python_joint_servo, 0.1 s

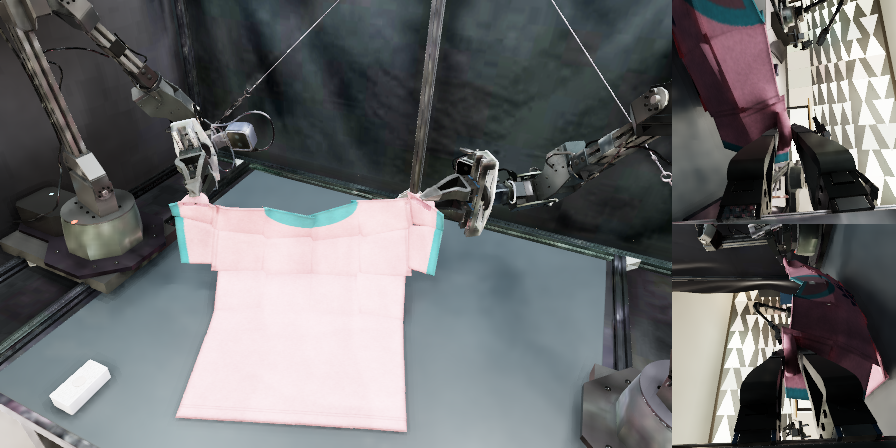R joints -57 26 23 87 91 -51, 190 -80 173, -59 81 0, 2 2 -100, 11. L joints 74 -7 59 -55 96 70, 42 270 166, -70 -66 -26, -31 -4 95, 11. Camera -472 -222 588, 74 34 -57, 43 -90 2
right.servo_j([-0.990, 0.453, 0.400, 1.521, 1.582, -0.898])
right.gripper.move(0.011)
left.servo_j([1.284, -0.131, 1.035, -0.953, 1.677, 1.221])
left.gripper.move(0.011)

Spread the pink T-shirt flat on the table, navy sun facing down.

right.servo_j([-0.994, 0.470, 0.421, 1.548, 1.551, -0.871])
right.gripper.move(0.000)
left.servo_j([1.332, -0.044, 1.022, -0.933, 1.692, 1.282])
left.gripper.move(0.000)
